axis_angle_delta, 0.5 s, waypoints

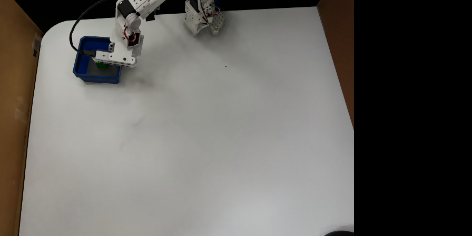R 113 -218 40, 12 -22 -97, 18 96 -20, 26. Camera 486 -99 625, -35 2 -94, 5 100 0

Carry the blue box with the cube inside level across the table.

position: -0.2 -0.3 -0.4; rotation: 0.88 0.48 0.00 0.9; gripper: 0.0
